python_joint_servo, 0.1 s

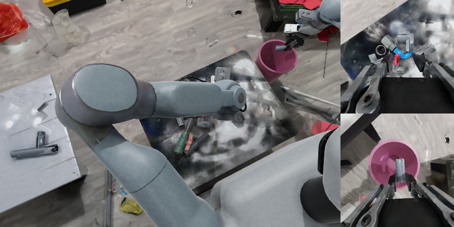R joints -8 15 -37 77 10 -30 -64, 458 -538 293, 14 3 -99, 82 -57 10, 24. L joints 128 76 -86 -121 -159 5 -49, 357 -57 383, 29 -18 -94, -50 -86 0, 53. Camera 132 226 1215, 28 -13 -95, -44 -90 0
right.servo_j([-0.141, 0.257, -0.639, 1.335, 0.179, -0.528, -1.120])
right.gripper.move(0.024)
left.servo_j([2.236, 1.330, -1.494, -2.108, -2.768, 0.095, -0.856])
left.gripper.move(0.053)

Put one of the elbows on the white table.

right.gripper.move(0.013)
left.servo_j([2.288, 1.358, -1.554, -2.080, -2.772, 0.094, -0.914])
left.gripper.move(0.054)
